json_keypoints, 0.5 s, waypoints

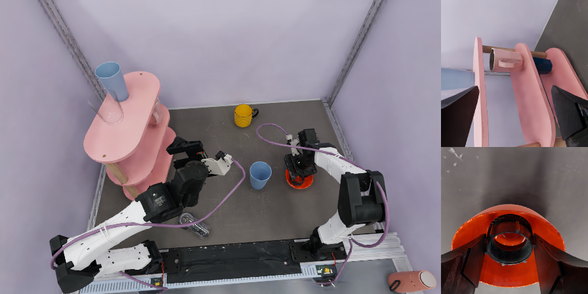R 293 -293 42, 26 7 -96, 21 -98 -1, 56. L 268 136 346, 96 -13 -24, -27 -31 -91, 89. Camera -138 42 972, 55 -2 -84, -7 -100 -2
{"right": {"points": [262.4, -301.3, 157.9, 284.9, -256.2, 42.5, 301.1, -330.6, 41.7]}, "left": {"points": [151.9, 151.6, 374.1, 253.1, 119.1, 296.2, 282.0, 153.2, 395.3]}}

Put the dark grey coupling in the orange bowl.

{"right": {"points": [262.3, -301.2, 157.5, 289.2, -276.3, 41.9, 296.6, -310.2, 41.6]}, "left": {"points": [157.5, 214.7, 393.0, 283.0, 181.2, 370.8, 270.4, 272.1, 429.6]}}
